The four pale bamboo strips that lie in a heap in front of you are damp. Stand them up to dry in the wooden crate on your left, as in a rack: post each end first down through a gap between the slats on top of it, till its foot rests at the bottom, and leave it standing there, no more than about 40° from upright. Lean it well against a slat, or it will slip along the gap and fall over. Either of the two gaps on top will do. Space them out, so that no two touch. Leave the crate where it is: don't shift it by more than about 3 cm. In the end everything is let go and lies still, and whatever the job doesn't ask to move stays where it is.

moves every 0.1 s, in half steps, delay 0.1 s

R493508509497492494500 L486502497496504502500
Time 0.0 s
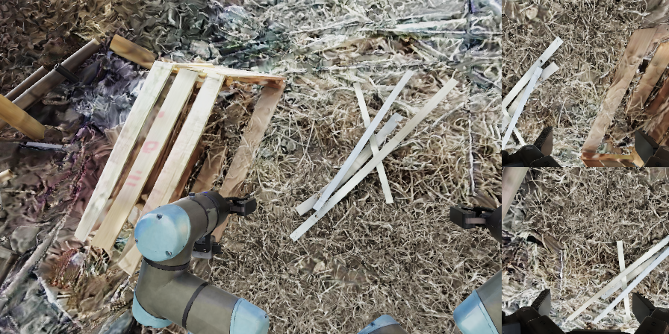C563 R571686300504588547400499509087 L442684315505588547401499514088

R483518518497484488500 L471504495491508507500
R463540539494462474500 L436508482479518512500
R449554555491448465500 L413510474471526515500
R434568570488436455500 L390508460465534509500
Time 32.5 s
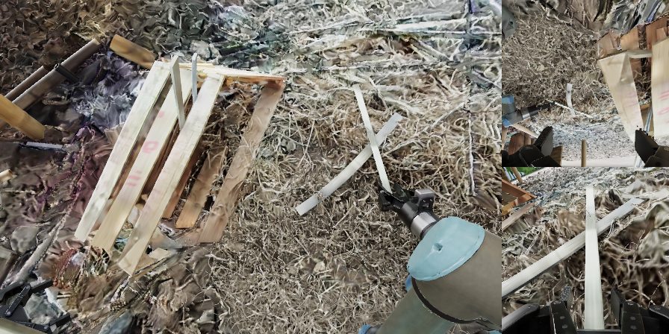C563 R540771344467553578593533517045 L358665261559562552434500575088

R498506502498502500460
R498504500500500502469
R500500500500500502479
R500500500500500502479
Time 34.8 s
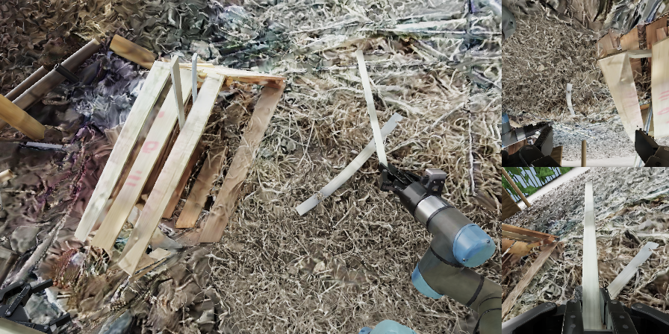C563 R533727347461544581585552512020 L358665261559562552434500575088

R433348510499504534490
R425350511499502532490
R424352509497502532490
R420354509495500533490
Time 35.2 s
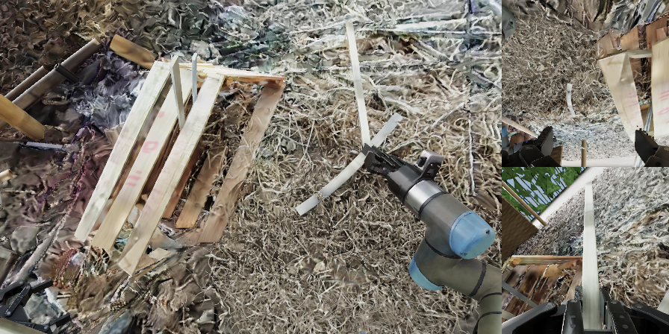C563 R520700349455536581572568510020 L358665261559562552434500575088

R418354507493498533490
R414356508493498533490
R414356506493498533490
R412358506491498531490
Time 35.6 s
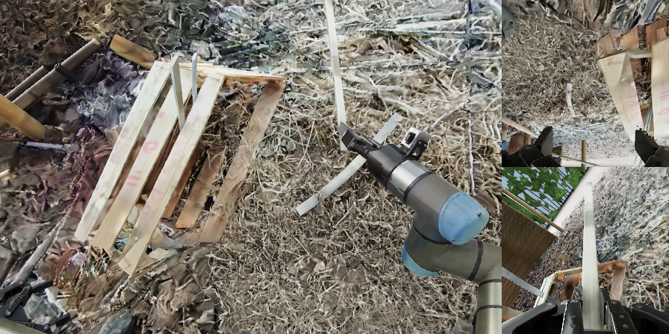C563 R505674350447529580557582508020 L358665261559562552434500575088

R412360504491496531490
R408360504489496531490
R408362504489496533490
R406364504487496531490
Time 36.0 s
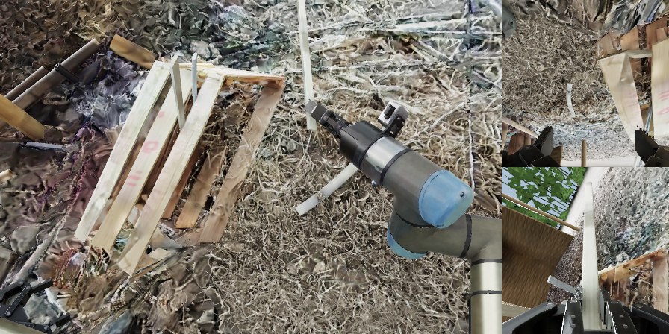C563 R489649351440523577540592503020 L358665261559562552434500575088

R406366504485494531490
R402368503483494532490
R400370503481494532490
R394374499479496532490
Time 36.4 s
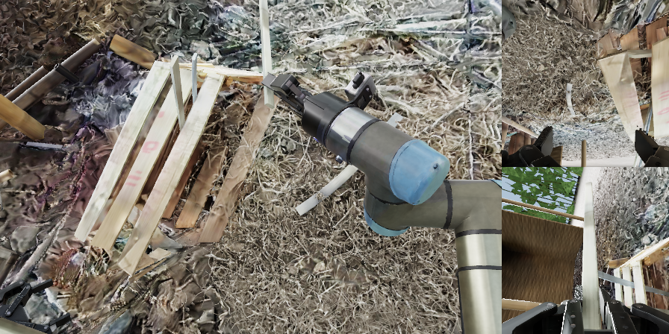C563 R472624351433518572521598495020 L358665261559562552434500575088

R391378498477494532490
R385384494473494535490
R383388492471494535490
R370406485461496534490
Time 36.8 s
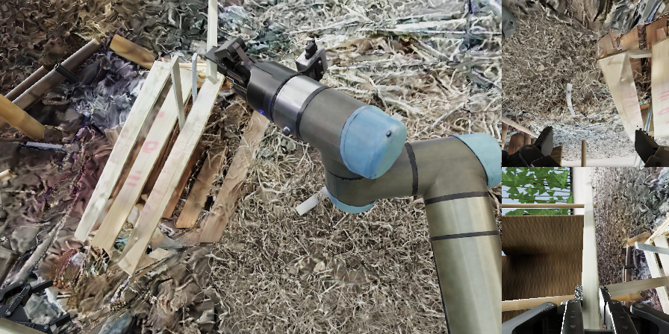C563 R452603350427515567502598481020 L358665261559562552434500575088

R366422480453496532490
R364456466439498532490
R370480459432500528490
R381516450424502523490
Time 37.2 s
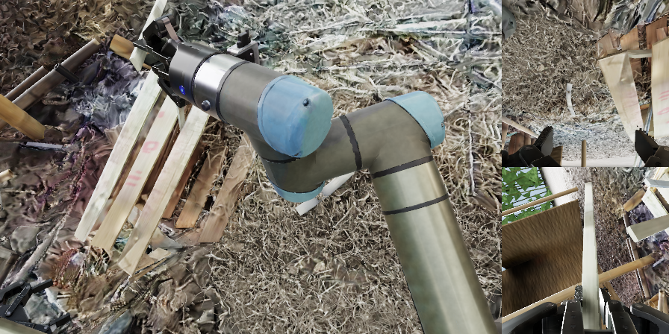C563 R428592345423522560484584449020 L358665261559562552434500575088

R393534449423504519490
R409554448421508513490
R415560449422512509490
R434558456434512504490
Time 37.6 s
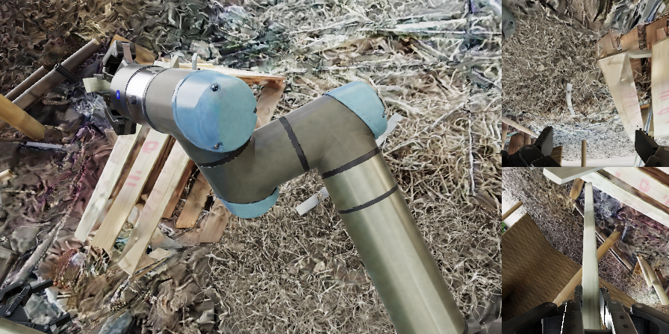C563 R411600335422541548475549417020 L358665261559562552434500575088

R446552463446512501490
R468536475464508499490
R476526484474506498490
R489514493488502499490
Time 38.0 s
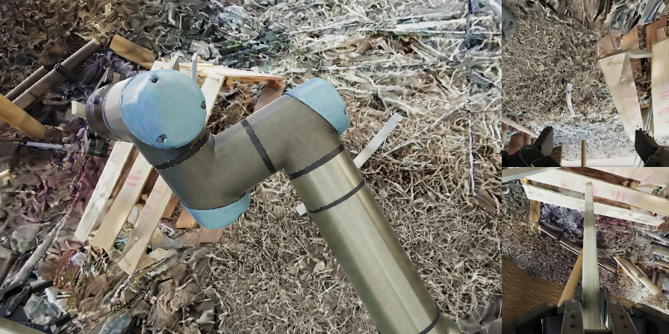C563 R403607330425553539470526408020 L358665261559562552434500575088

R494506497
hold
hold
R498516504
R495532510
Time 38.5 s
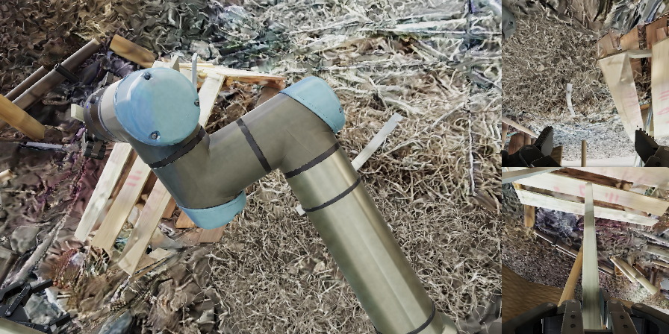C563 R403608330425554538470524408020 L358665261559562552434500575088

R494550519500500502490
R494554521
R494560523498500504490
R492560521
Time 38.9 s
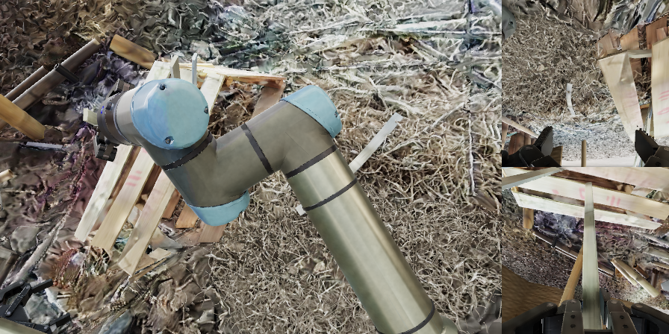C563 R401618333424553538470523408020 L358665261559562552434500575088

R488568525494500503490
R486576527494500503490
R483596538492498505490
R482614546490496505490
